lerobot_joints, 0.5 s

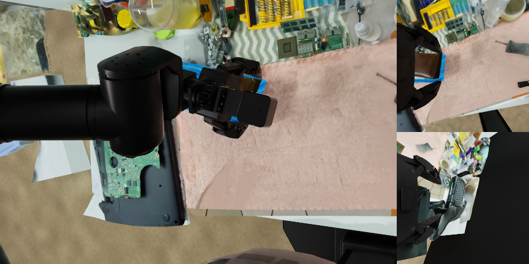R joints 3 -7 -47 -130 31 47 94, 379 -442 251, 76 32 -57, 39 -92 0, 92. L joints 91 136 56 -126 39 57 -27, 268 165 45, -13 -6 -99, -96 25 11, 87. Camera 314 -186 849, -12 51 -85, -2 -86 -51
{"right_j1.pos": 3.1, "right_j2.pos": -7.4, "right_j3.pos": -47.2, "right_j4.pos": -129.6, "right_j5.pos": 31.4, "right_j6.pos": 47.1, "right_j7.pos": 93.5, "right_grip.pos": 100, "left_j1.pos": 90.7, "left_j2.pos": 135.6, "left_j3.pos": 55.5, "left_j4.pos": -126.0, "left_j5.pos": 39.3, "left_j6.pos": 56.6, "left_j7.pos": -26.8, "left_grip.pos": 94}

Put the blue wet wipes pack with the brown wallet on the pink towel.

{"right_j1.pos": 3.1, "right_j2.pos": -7.4, "right_j3.pos": -47.2, "right_j4.pos": -129.6, "right_j5.pos": 31.4, "right_j6.pos": 47.1, "right_j7.pos": 93.5, "right_grip.pos": 100, "left_j1.pos": 113.9, "left_j2.pos": 148.5, "left_j3.pos": 78.2, "left_j4.pos": -121.7, "left_j5.pos": 58.5, "left_j6.pos": 80.8, "left_j7.pos": 4.1, "left_grip.pos": 50}
